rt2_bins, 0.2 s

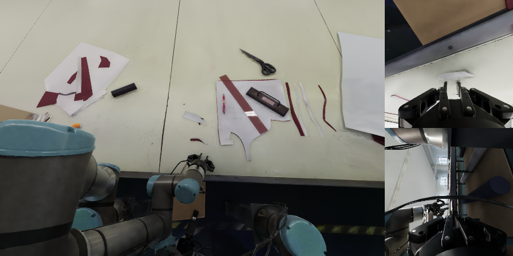R 30 -17 -6, 96 -29 0, 0 -1 -100, 5. L 290 -51 15, 56 -22 -80, 37 93 0, 29. Camera 122 -10 794, 39 3 -92, 4 -100 -1

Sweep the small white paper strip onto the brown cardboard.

0 128 128 128 128 128 128 255 125 129 128 128 128 121 170
